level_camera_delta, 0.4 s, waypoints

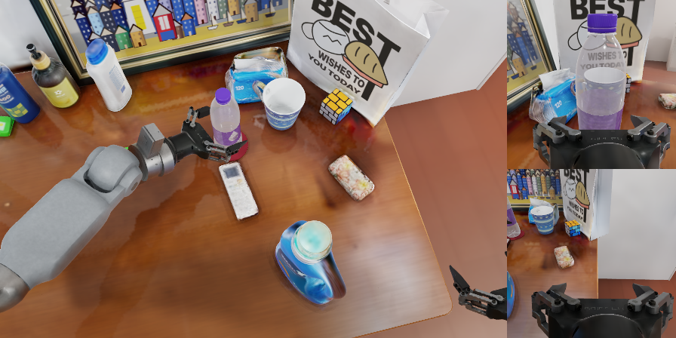R 397 824 164, -18 57 81, 97 -2 23, 102. L -44 920 483, 74 38 56, 60 0 -80, 101. Camera 1006, 0 93 38, 100 0 0

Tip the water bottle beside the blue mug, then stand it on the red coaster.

L488495491500500500501
